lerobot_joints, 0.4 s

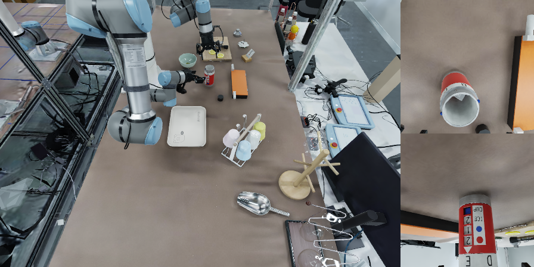R joints 8 -72 94 -11 59 -157, 352 -53 128, 62 66 -42, -73 68 0, 87. L joints -28 -137 -106 -81 -101 197, 409 11 209, 18 -14 -97, 98 1 18, 87. Camera 413 -1138 1000, -3 58 -81, 100 6 0
{"right_j1.pos": 7.7, "right_j2.pos": -72.0, "right_j3.pos": 93.6, "right_j4.pos": -11.0, "right_j5.pos": 59.2, "right_j6.pos": -157.5, "right_grip.pos": 99, "left_j1.pos": -27.8, "left_j2.pos": -136.9, "left_j3.pos": -105.9, "left_j4.pos": -81.1, "left_j5.pos": -101.3, "left_j6.pos": 197.1, "left_grip.pos": 99}

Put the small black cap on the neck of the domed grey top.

{"right_j1.pos": 7.8, "right_j2.pos": -71.9, "right_j3.pos": 93.3, "right_j4.pos": -10.8, "right_j5.pos": 59.5, "right_j6.pos": -157.3, "right_grip.pos": 100, "left_j1.pos": -27.8, "left_j2.pos": -136.9, "left_j3.pos": -105.9, "left_j4.pos": -81.1, "left_j5.pos": -101.3, "left_j6.pos": 197.1, "left_grip.pos": 97}
